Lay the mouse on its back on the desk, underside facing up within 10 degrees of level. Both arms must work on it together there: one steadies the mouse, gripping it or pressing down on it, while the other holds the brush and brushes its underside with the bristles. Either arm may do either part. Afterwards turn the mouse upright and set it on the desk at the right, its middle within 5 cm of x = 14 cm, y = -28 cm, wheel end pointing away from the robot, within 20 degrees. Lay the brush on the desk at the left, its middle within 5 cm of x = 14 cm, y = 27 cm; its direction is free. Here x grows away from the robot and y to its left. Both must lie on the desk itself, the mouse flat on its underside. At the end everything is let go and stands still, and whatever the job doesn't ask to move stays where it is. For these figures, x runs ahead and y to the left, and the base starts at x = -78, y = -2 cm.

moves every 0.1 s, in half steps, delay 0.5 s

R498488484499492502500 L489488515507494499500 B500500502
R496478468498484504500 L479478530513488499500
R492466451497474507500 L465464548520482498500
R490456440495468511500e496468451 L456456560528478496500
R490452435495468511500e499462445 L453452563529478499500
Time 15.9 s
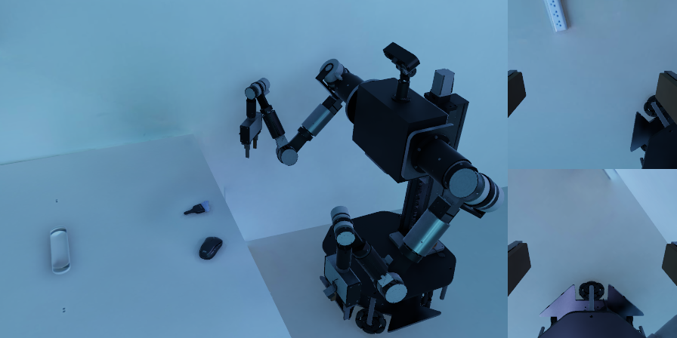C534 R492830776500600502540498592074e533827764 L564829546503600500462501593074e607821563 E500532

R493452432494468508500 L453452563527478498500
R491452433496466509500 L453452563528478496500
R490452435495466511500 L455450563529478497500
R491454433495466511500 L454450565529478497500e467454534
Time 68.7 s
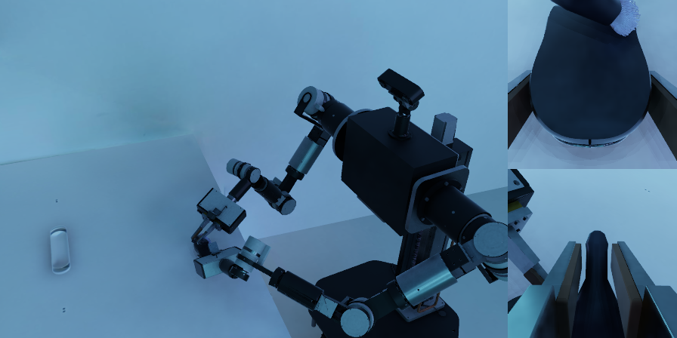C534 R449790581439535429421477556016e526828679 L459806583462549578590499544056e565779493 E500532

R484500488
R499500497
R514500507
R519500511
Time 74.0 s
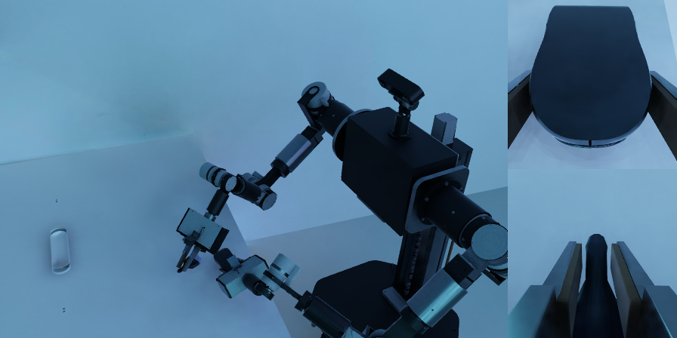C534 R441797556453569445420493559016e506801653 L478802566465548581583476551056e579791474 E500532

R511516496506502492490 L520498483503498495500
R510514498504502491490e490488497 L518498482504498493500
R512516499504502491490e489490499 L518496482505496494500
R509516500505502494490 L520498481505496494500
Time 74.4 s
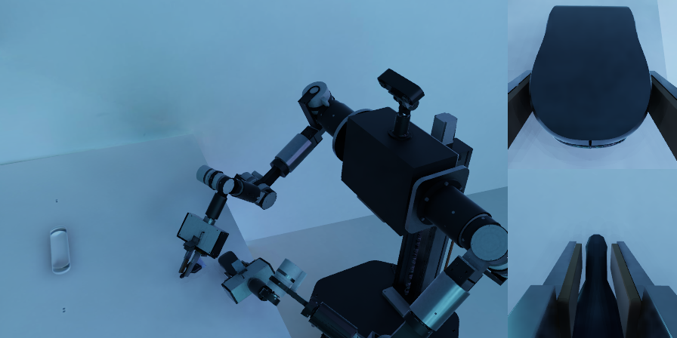C534 R443800554457574449420496560016e505797650 L482802562465547581580471552056e582793471 E500532

R509516500 L520498481504498493500
R509514500 L518498482503498495500
R509514500 L517498484503496495500e517512493
R507512499 L517498484504496493500e518514495
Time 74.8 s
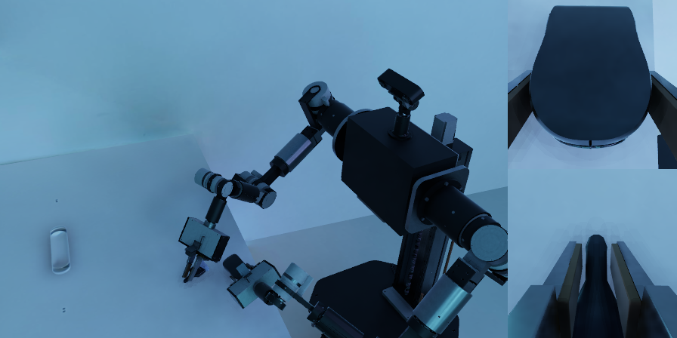C534 R446804553462579452421499561016e505795649 L486802559466546582578466552056e585795467 E500532

R504506500500500500535 L509498491
R502500501500500500535
R500500500500500500521
hold
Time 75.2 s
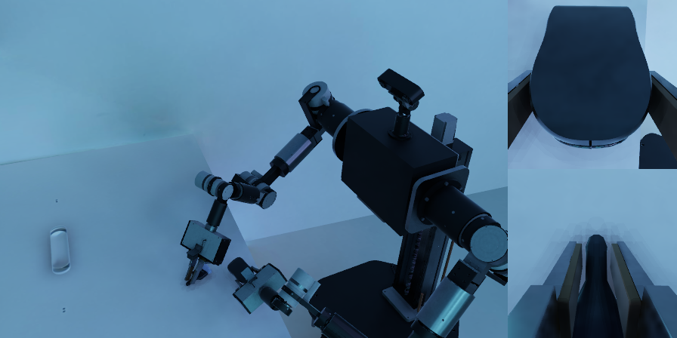C534 R447807553463581454421500562016e505796649 L491802555466546582575461553056e589796464 E500532

hold
hold
R498484517498504495524 L494484508504498495500
R497470534496510489524 L489468514507496490500
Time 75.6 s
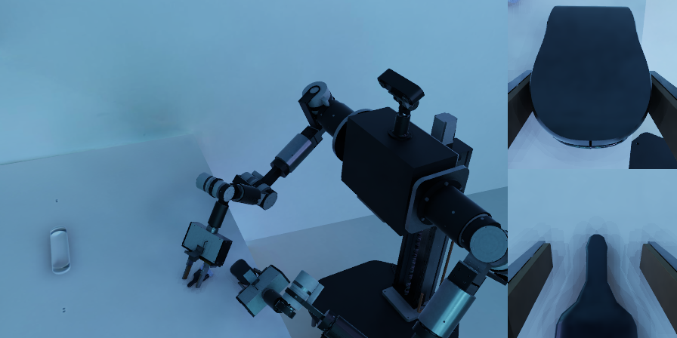C534 R448808553463581454421500562049e506797649 L492802553466546582573458554056e591798463 E500532

R494450553494516484508 L480450523509494487500
R492438565494520481500 L472438529511490481500
R491434569494522481500 L471434532512490479500
R490434571494522481500 L471434532512492481500
R490434571492522480500 L471432532512492481500
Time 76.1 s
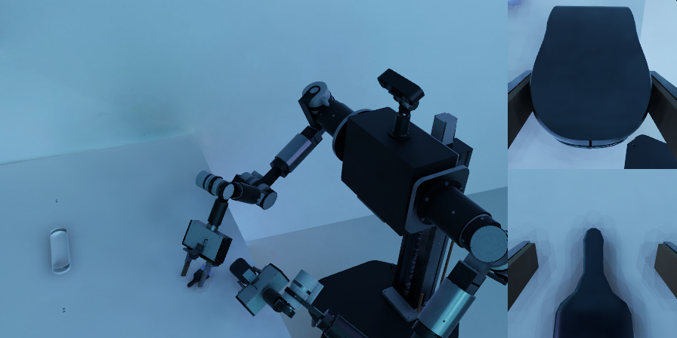C534 R448806555465582454423502564069e505796649 L492800554466545583571455554056e590797464 E500532

R491434569492522480500 L471432532512490481500e460468536
R492446556495518484500 L476446526510492485500e468476533
R492456543496514489500 L483458521508496488500
R497476521498506495500 L493478510503498495500
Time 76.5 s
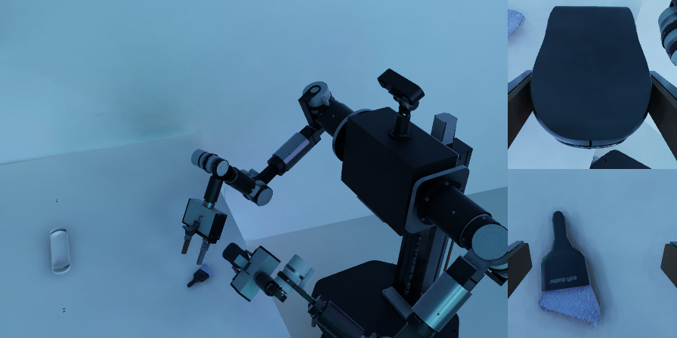C534 R448794569470585456434515574073e501793650 L486787560467543584560441554056e582790468 E500532

R498492504 L498492504
hold
hold
hold
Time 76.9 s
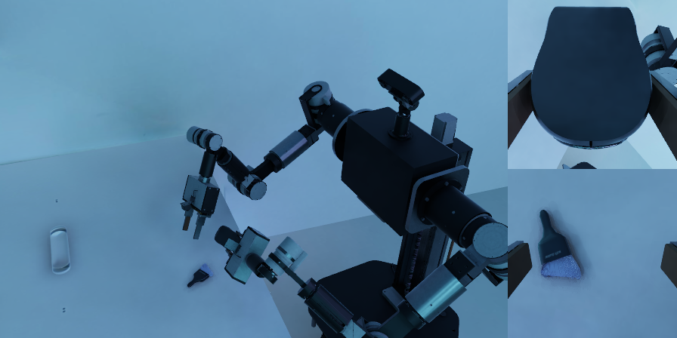C534 R446782583475586456449527582073e496787651 L481775566467540585548429552056e575784474 E500532

R499496511497508492500 L492502507508494488500
R497492519494518484500 L487502514514490476500
R497490521494520481500 L485504517515488474500
R498490521494518484500 L483504521515488474500
R498490523494518484500 L483504521515488474500
R498488523494520481500 L483502521515488474500
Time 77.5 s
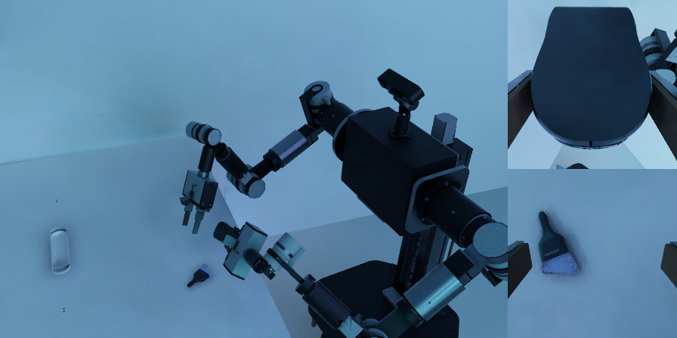C534 R446780585476587456452529583073e495786651 L480773567467540586545427551056e573783475 E500532

R498488521494520481500 L484504519515488474500
R498490521495518482500 L484504519517488475500
R498490523495518482500 L481504520517488475500
R498488523495520484500 L481506520516488472500
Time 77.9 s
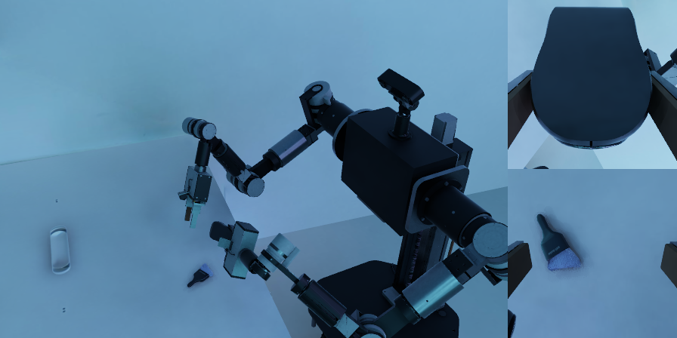C534 R445779590481587455468538587073e494784651 L476774571467537587525414545056e572784479 E500532

R498488523493520483500 L484504519516488472500e495494506
R498490523494518481500e486494511 L484504519515488474500e496492505
R498490523495518482500e485492513 L484504519515488474500
R497490525495520482500 L483504521515488474500
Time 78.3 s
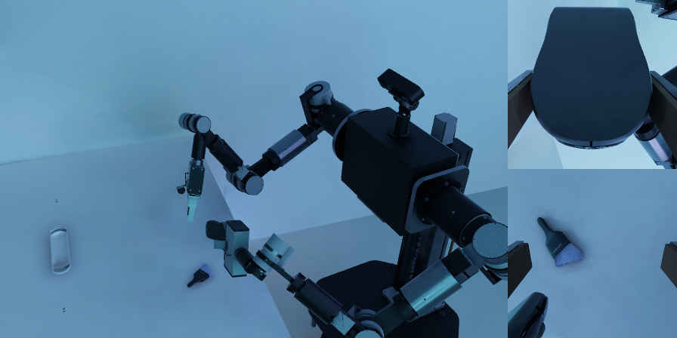C534 R445776594487588454487544589073e493782650 L473775575465533588503407536056e571785483 E500532

R498488523494520481500 L483506521515488474500
R498488521493518483500 L483504521515488474500
R498490521495518484500 L484504519515488474500e494490504
R498490523495520482500 L484504519517488475500e494488499
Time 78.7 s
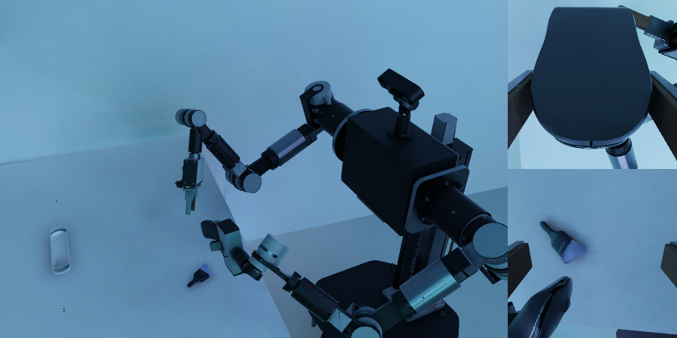C534 R445774599492587452506549587073e491781651 L469776579463529588480405523056e570785486 E500532

R498490523494520481500 L482506518515488474500
R498490523494518481500e486498515 L481506520515488474500
R497492525495518482500e487500518 L483504521515488474500
R496496527495520482500 L484504519515490474500
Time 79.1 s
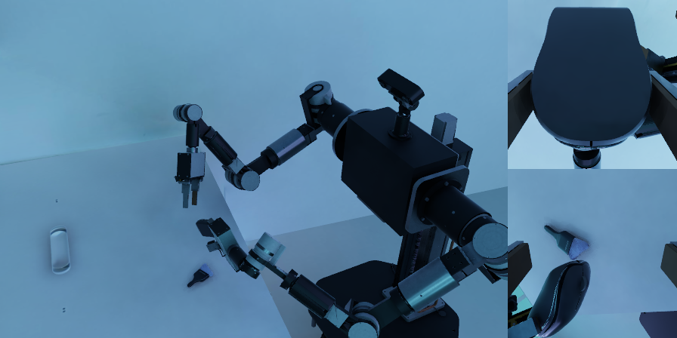C534 R445772604496586449525550583073e490779652 L465777583461526588459409509056e569785489 E500532

R498502523495520484500 L484504519515490474500e492486503
R498508521495518484500 L483504521515488474500e492484498
R500518509494518481500 L482504518515488474500
R501524498494520481500 L484504519515488474500
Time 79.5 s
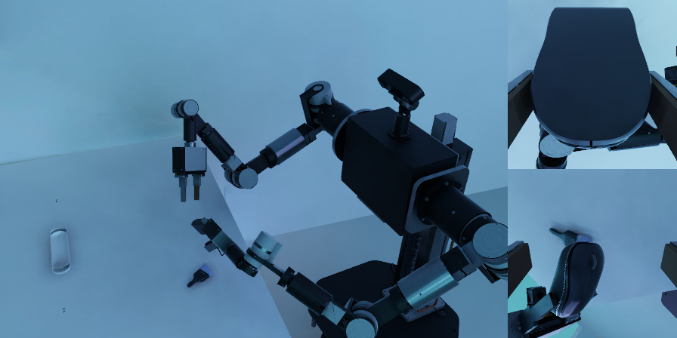C534 R444770610501584446544549576073e488778653 L461778587457524587442419494056e568784491 E500532

R501524494495518482500e511522505 L484504519515488474500
R502522492495518482500e508520506 L483504521515488474500
R502524492495518482500 L483504521515488474500
R502524487494518481500 L484504519514488476500
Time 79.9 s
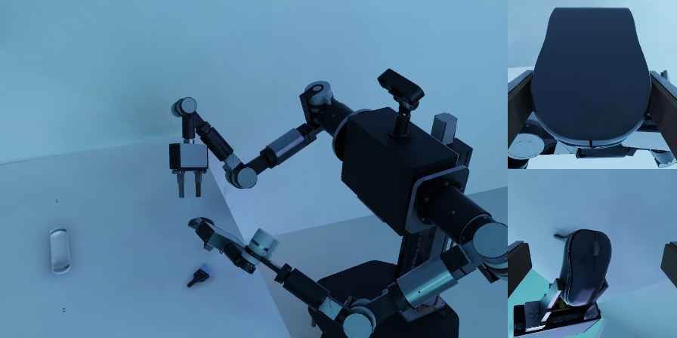C534 R444771614503581442560545566073e488779655 L457780591454523586428434479056e566782493 E500532

R503522486495516484500 L484504519512490479500e491484509
R504520487497512487500 L485504517511492483500e490482511
R502512492499506493500e504516511 L491502509504496491500
R502512492e498518517 L498500504
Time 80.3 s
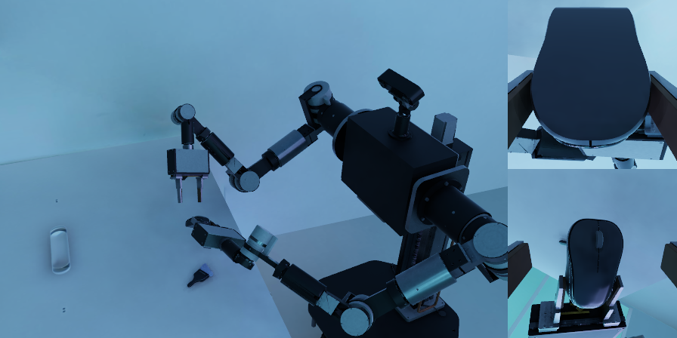C534 R444776613505578438575538555073e491783655 L454781595451522584419454465056e565781496 E500532

R500516491
R503514490
R502512492
R502512492
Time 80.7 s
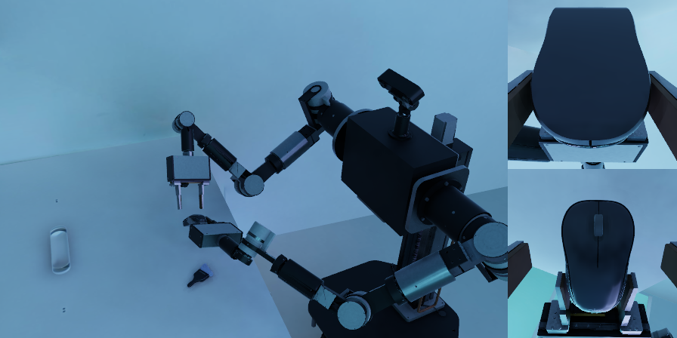C534 R444781610507576435584531545073e494786653 L450782599448522583416469456056e563779499 E500532

R503510490e501514512
R502508492e497514514
R500510496
R501508494
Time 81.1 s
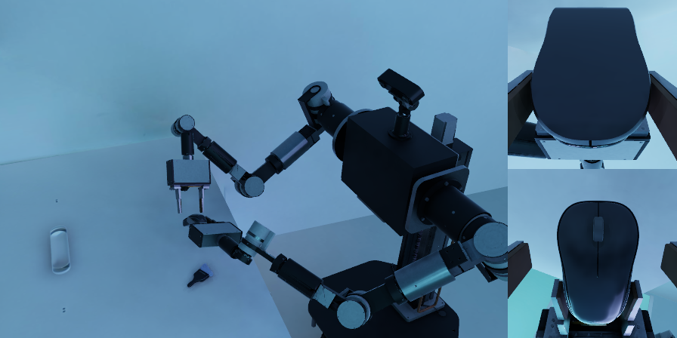C534 R444783609507576435584531545073e495789655 L450782599448523582416469456056e563778499 E500532

R501508494
R501506494
R501506494
R502504496e497510514
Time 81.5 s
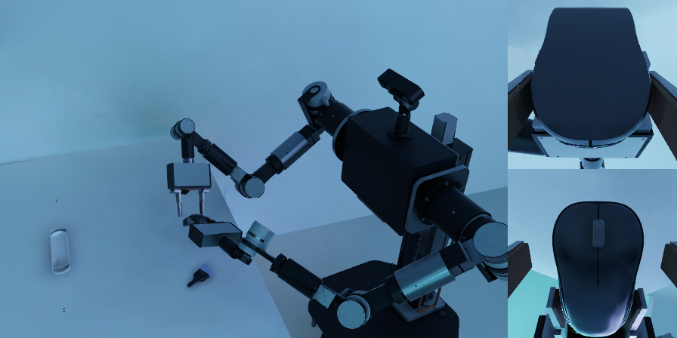C534 R444785607507576435584531545073e495791656 L450782599448523582416469456056e563778499 E500532

R502504496e495510515
R499506497
R502504496
R501502498
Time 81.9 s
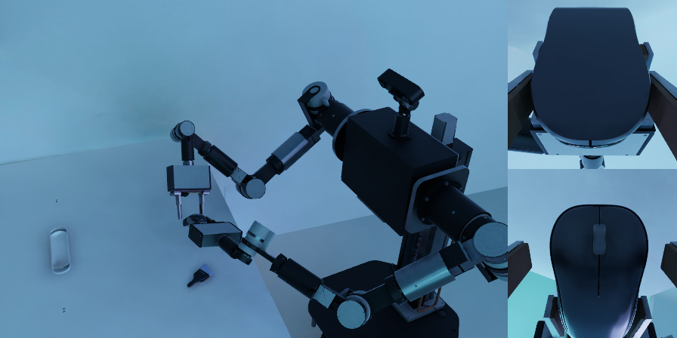C534 R444787605507575435584531545073e496792656 L450782599448523582416469456056e563778499 E500532

R499502497
R500504496
R502504496e498508513
R502504496e497508514
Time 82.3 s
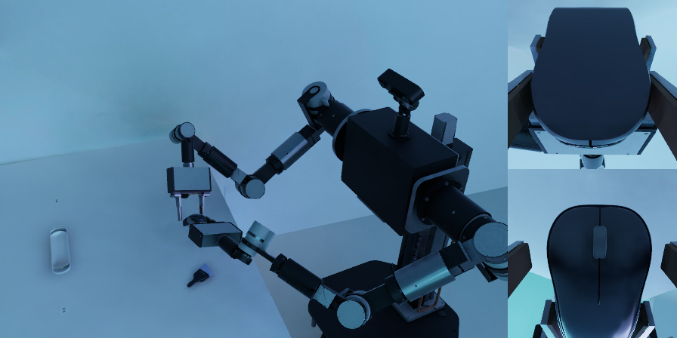C534 R445788605507576435584531545073e495793658 L450782599448523582416469456056e563778499 E500532

R501504498
R501504498
R499504497
R500504496
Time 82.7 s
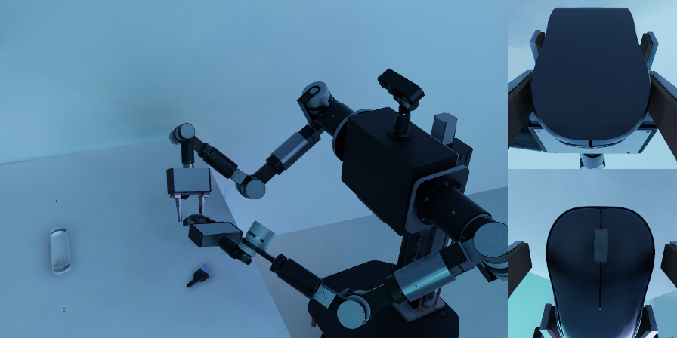C534 R445788604507575435584531545073e496794658 L450782599448523582416469456056e563778499 E500532

R502502496
R503500499500500500495
R500500500500500500495
R500500500500500500489
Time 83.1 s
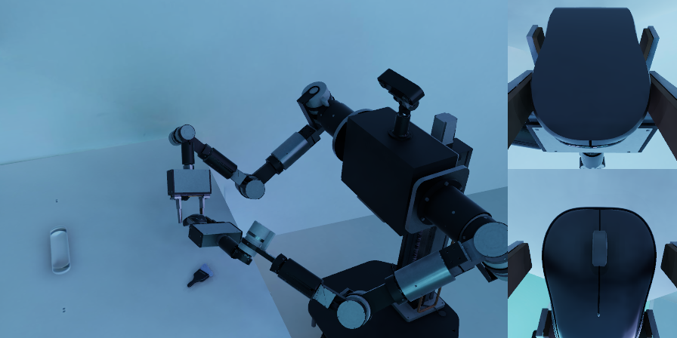C534 R445789603507576435584531545073e495795659 L450782599448523582416469456056e563778499 E500532

R501500498500500500489
R501500498500500500489
R500500500500500500489
R500500500500500500489
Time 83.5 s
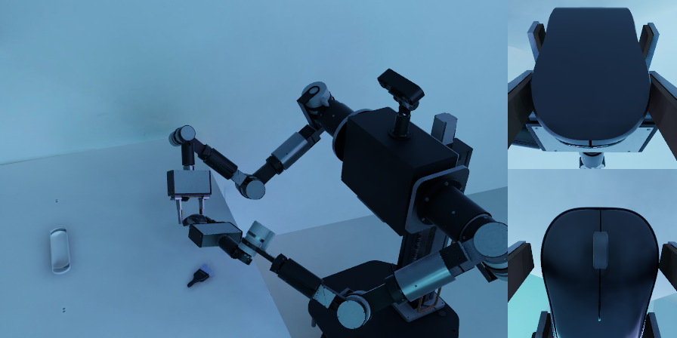C534 R445790603507575435584531545070e496795659 L450782599448523582416469456056e563778499 E500532

R500500500500500500495
R500498500500500500495
R500498500500500500495
R500500500500500500505
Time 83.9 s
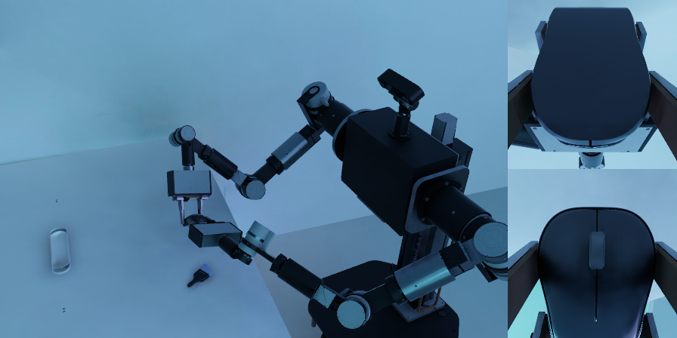C534 R445790603507576435584531545057e496795659 L450782599448523582416469455056e563778499 E500532

hold
hold
L500498500500500500519
L500498500500500500519
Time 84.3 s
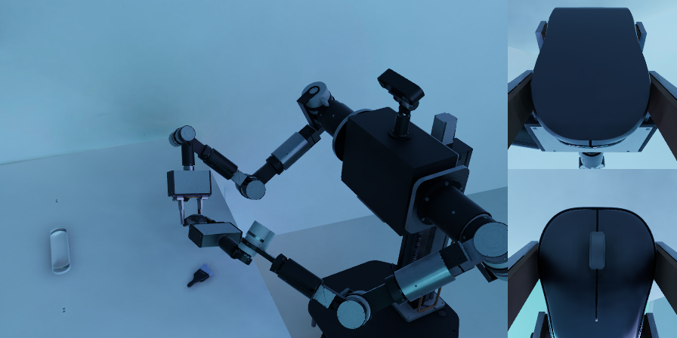C534 R445790603507576435584531545057e496795659 L450782599448523582416469455056e563778499 E500532

R491486518 L509486491500500500507
R481474533 L520474481
R469460554 L530462466
R463450566 L538452459
R458444571 L540448455
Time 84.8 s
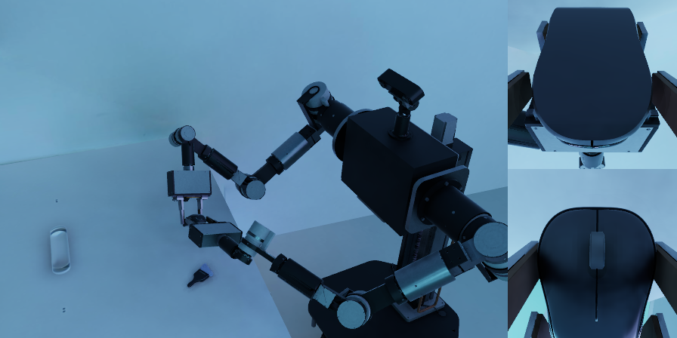C534 R445790603507575435584531545057e495795660 L450782599448523582416469456070e563778498 E500532

R460444572 L540448455e519510456
R466454559 L531458464e516518477
R474466545 L522468473
R487482522 L512482486
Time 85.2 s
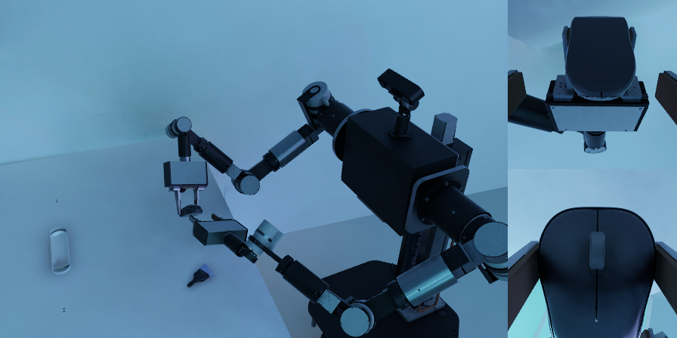C534 R441784612507576435584530545057e489791663 L456775594448522583416470456074e565778491 E500532

R496494505 L503494495
hold
hold
hold
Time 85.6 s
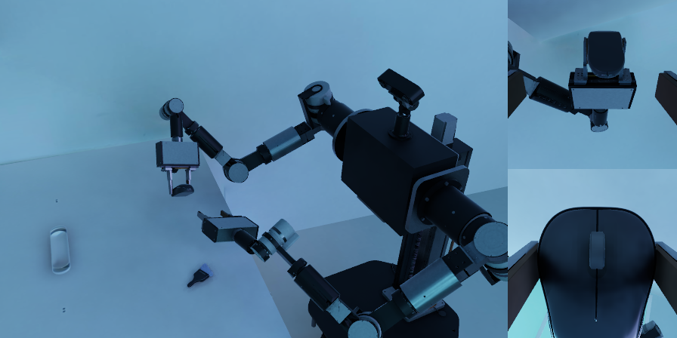C534 R433774625507576435584531545057e480783670 L463765586448523583416469456074e568779483 E500532

R496502509503494504500
R492508516505488507500
R489510522507486508500
R489510523507486508500
R489510523507486508500
R489510522508486506500
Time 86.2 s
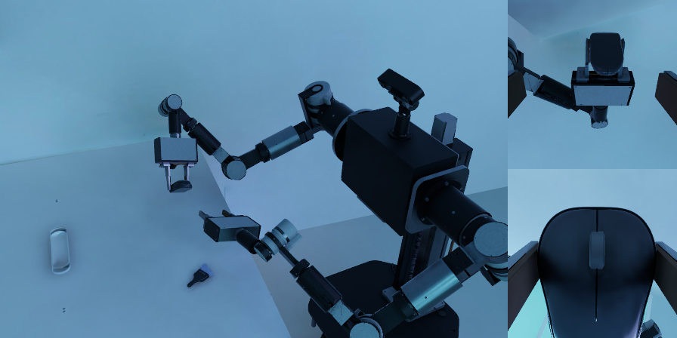C534 R432773627507576435583531546057e478781672 L464764585448523583416469456074e569779481 E500532

R489510522508486506500
R487510522507486508500
R487512522507486508500
R489512522507486508500
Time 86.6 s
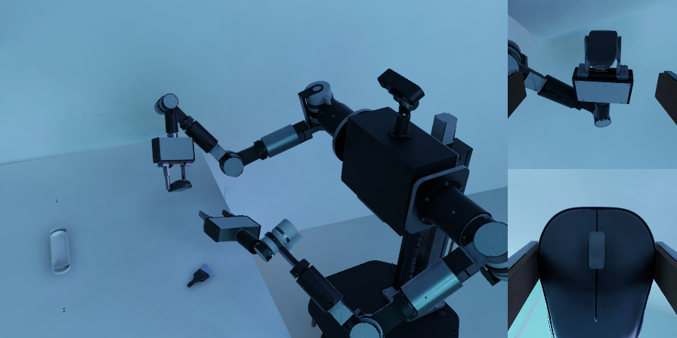C534 R430775631509579440576533556057e476780676 L464764585448523583416469456074e569779481 E500532

R489510522507486508500
R489510523507486508500
R489510523507486508500
R489510523508486506500
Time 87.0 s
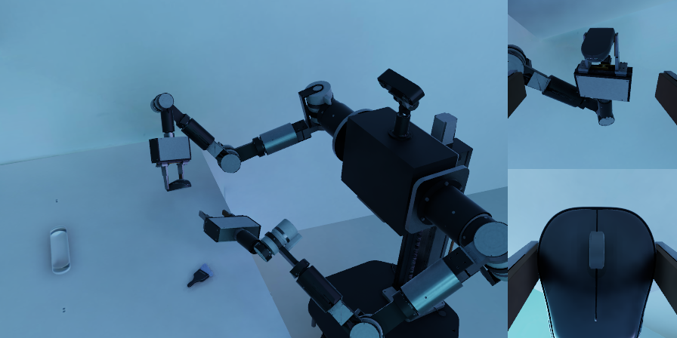C534 R427778636511583446567534566057e473779680 L464764585448523583416469456074e569779481 E500532

R489510522508486506500
R488510521505486507500
R487512522505486507500
R489512523507486508500
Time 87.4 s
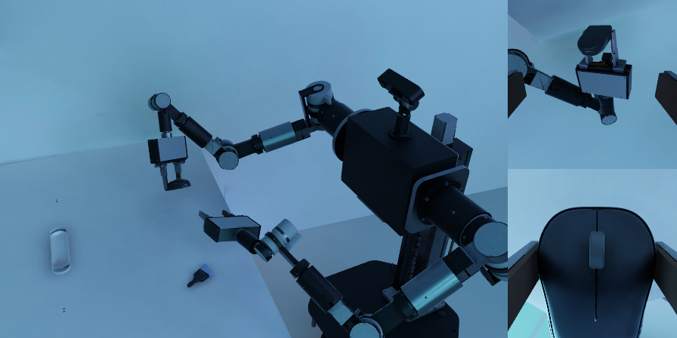C534 R425780640511587452557534575057e471778685 L464764585448523583416469456074e569779481 E500532

R489510523507486508500
R489510522507486508500
R489510522507486508500
R487510522508484506500e506494474
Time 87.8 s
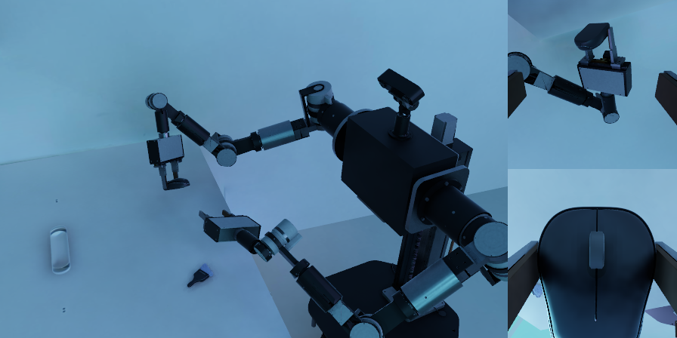C534 R423783645512590457547533582057e469777688 L464764585448523583416469456074e569779481 E500532

R488510521508486506500e505494471
R492508516505486507500
R490510520507486508500
R489510523507486508500
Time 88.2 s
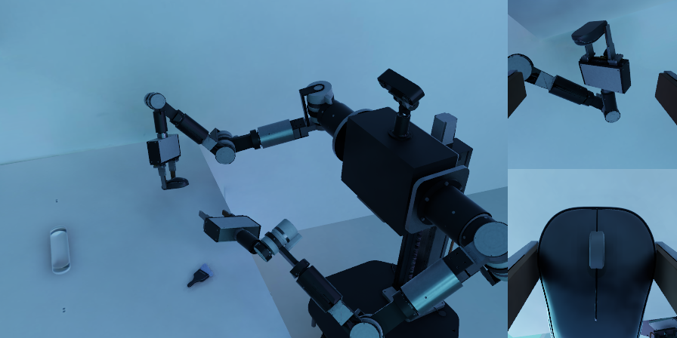C534 R420785650511593464535531588057e468776691 L464764585448523583416469456074e569779481 E500532

R489510523507486508500e499502497
R489512523507486508500e500502496
R489512519505486507500
R489510522508486506500
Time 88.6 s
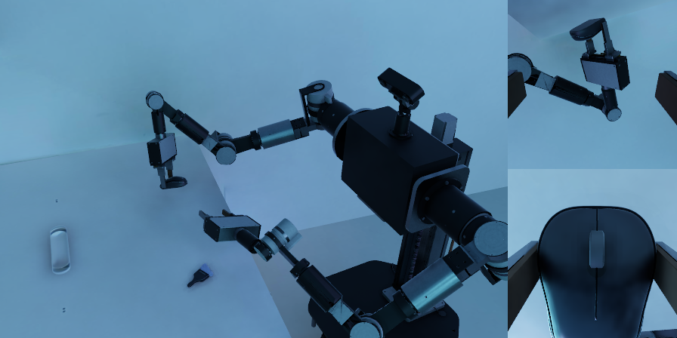C534 R418788654509595470523527593057e469775689 L464763585448523583416469456074e569778481 E500532

R489510522508486506500
R487510522507486508500
R489510523507486508500
R489512522507486508500
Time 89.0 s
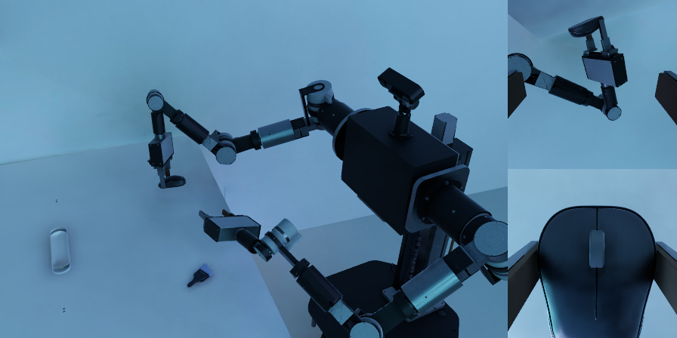C534 R415790659506597476511523597057e469776690 L464764585448523583416469456074e569779481 E500532

R489512522507484508500
R489510523508484506500
R489510523508486506500e501508503
R489512523507486508500e504512502
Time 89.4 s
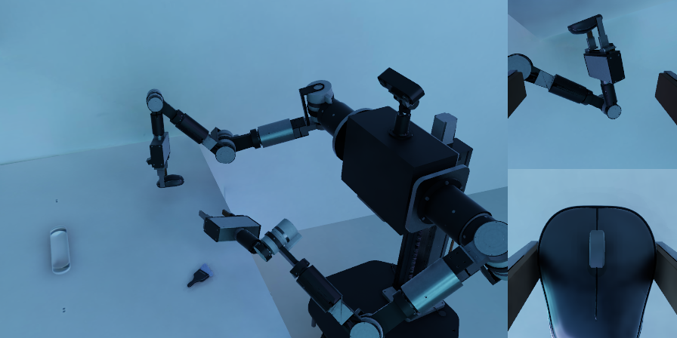C534 R413792664503598482499518598057e468777694 L464764585448523583416469456074e569779481 E500532

R489512519505486507500
R489512522507486508500
R489510523507486508500
R489510523507486508500
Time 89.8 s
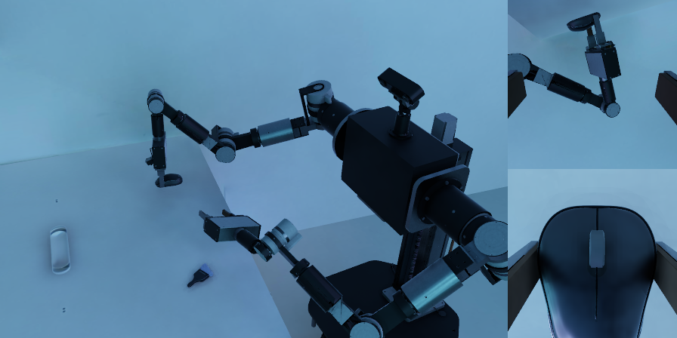C534 R410795669499599488486512598057e468778697 L464764585448523583416469456074e569779481 E500532

R489510522506488505500
R489512522506490505500
R489512522503494504500e503512504
R489512522e502508501
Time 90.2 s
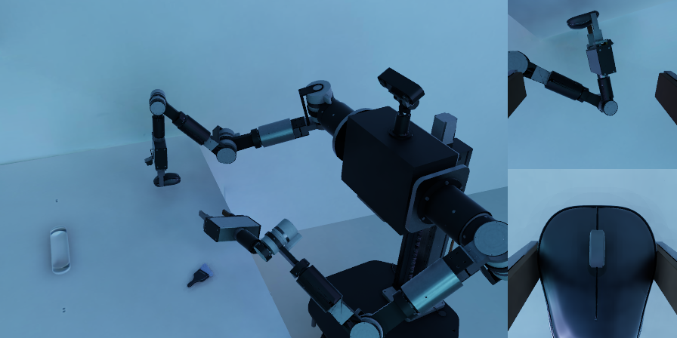C534 R408797673494600492475506597057e469780699 L464764585448523583416469456074e569779481 E500532

R490512520
R489512522
R489514522
R490514520
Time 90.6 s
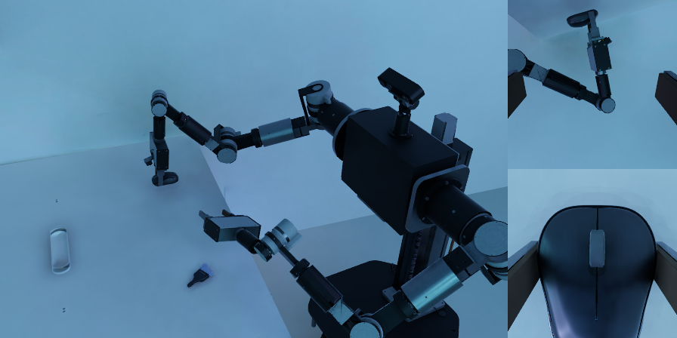C534 R405800678490599496466500594057e469782702 L464764585448523583416469456074e569779481 E500532

R491516518
R492516516
R496516509e504510495
R498516504e505512489
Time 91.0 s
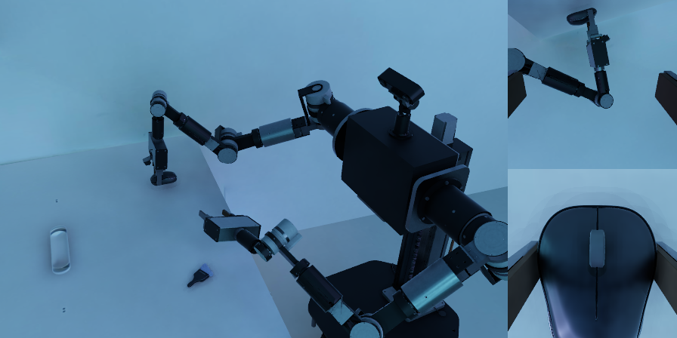C534 R403802682490599496466500594057e470783704 L464764585448523583416469456074e569779481 E500532

R501516498
R502514501
R500508500500500500517
R500502500500500500517
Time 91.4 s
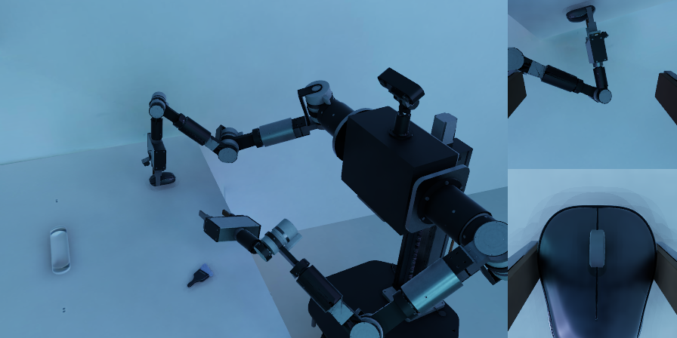C534 R401806686490599496466500594057e471785706 L464764585448523583416469456074e569779481 E500532

R500500500500500500507
hold
hold
hold
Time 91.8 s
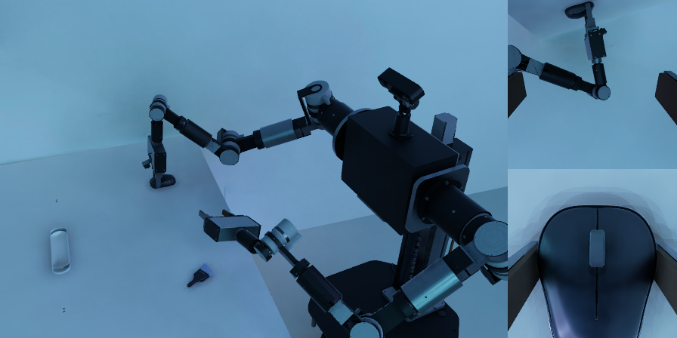C534 R401809686490599496466500594062e472787705 L464764585448523583416469456074e569779481 E500532

R502488501
R502478501
R504460502
R505446503
R504440502
R504440502
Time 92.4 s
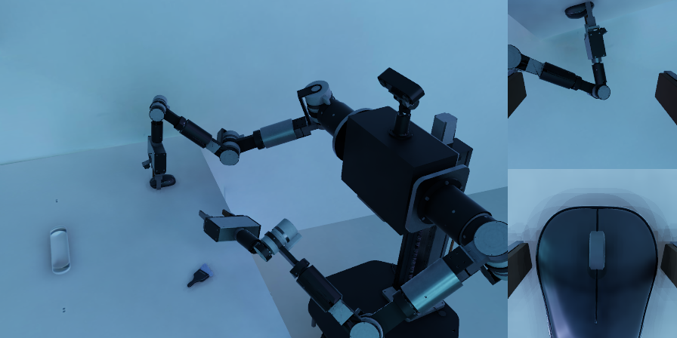C534 R401809686490599496466500594073e472786705 L464764585448523583416469456074e569779481 E500532

R502454501e488474483
R502470501e493484483
R501486498
R500494500
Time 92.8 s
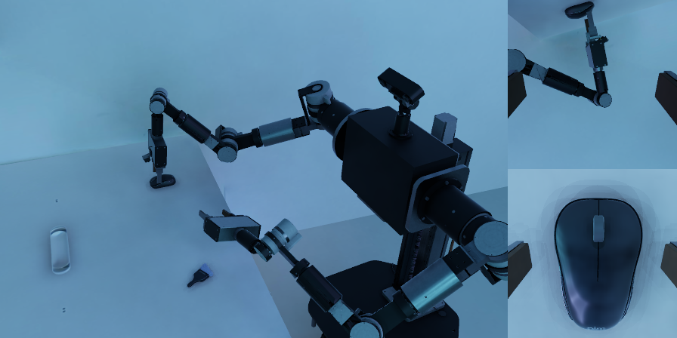C534 R402800686490599496466501594073e469782705 L464764585448523583416469456074e569779481 E500532

hold
hold
hold
hold
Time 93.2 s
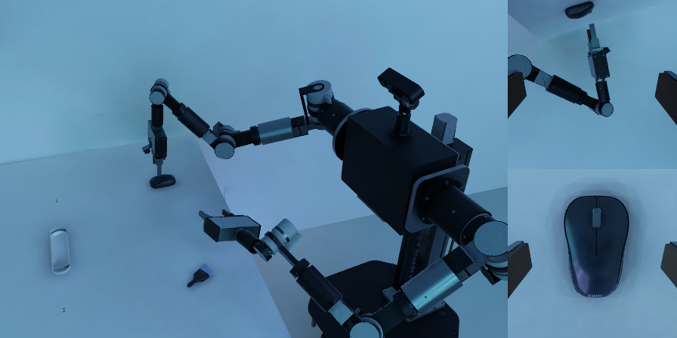C534 R403792687490599496466500594073e467777703 L464764585448523583416469456074e569779481 E500532

hold
hold
hold
hold
